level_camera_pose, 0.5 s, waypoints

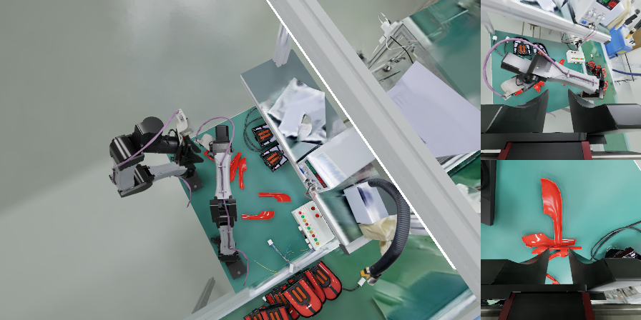R -72 1163 288, -18 97 16, 51 -4 86, 41. L -141 822 214, 89 45 6, 28 -44 -85, 42. Camera 1252, 0 97 23, 100 0 0
R482791322482597516551496586041 L465706303589545506528456415042

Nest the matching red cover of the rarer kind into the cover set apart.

R481808321481597515550497586042 L465706303589545507528456415042
